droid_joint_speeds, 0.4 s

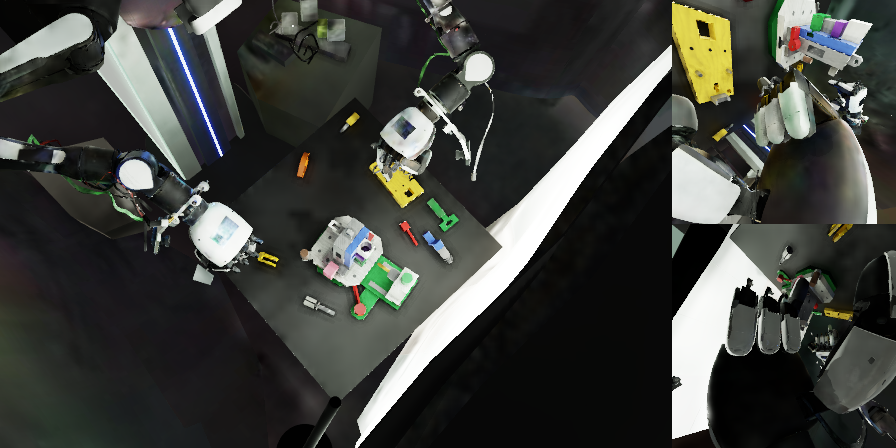R joints -10 -28 28 -58 -32 -4, 356 -223 153, -6 44 -90, -100 -10 1, 54, tips 35 114 71, 39 35 78, 22 74 5, 36 74 -9, 47 74 -25. L joints 25 -68 102 93 -79 16, 466 155 87, -26 -12 -96, -2 -99 13, 76, tips 42 -124 77, 40 -22 82, 28 -73 16, 41 -70 3, 56 -67 -11. Camera 691 -271 1244, -19 19 -96, 70 71 0

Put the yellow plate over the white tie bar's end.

[0.13, 0.49, 0.03, 0.64, 0.14, -0.03, 0.36, 0.000, 0.000, 0.000, 0.000, 0.000, 0.000, 0.000, 0.000, 0.000, 0.000, 0.000, 0.000, 0.000, 0.000, 0.000, 0.07, -0.24, 0.15, 0.26, -0.01, 0.04, 0.14, 0.000, 0.000, 0.000, 0.000, 0.000, 0.000, 0.000, 0.000, 0.000, 0.000, 0.000, 0.000, 0.000, 0.000, 0.000]
